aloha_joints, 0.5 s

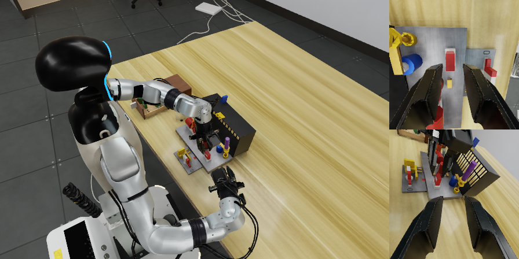R joints -1 -48 -1 17 23 -29 70, 266 -175 120, 44 84 -32, 87 -30 41, 27. L joints -70 9 -64 21 -10 69 -60, 285 -52 68, 0 -25 -97, -100 -4 2, 24. Camera -16 -480 790, 33 56 -76, 86 -51 0
[-1.224, 0.158, -1.121, 0.374, -0.174, 1.196, -1.045, 0.31, -0.018, -0.844, -0.010, 0.288, 0.407, -0.507, 1.227, 0.35]

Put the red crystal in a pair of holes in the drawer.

[-1.188, 0.110, -1.135, 0.450, -0.156, 1.137, -1.002, 0.30, -0.018, -0.844, -0.010, 0.288, 0.407, -0.507, 1.227, 0.35]
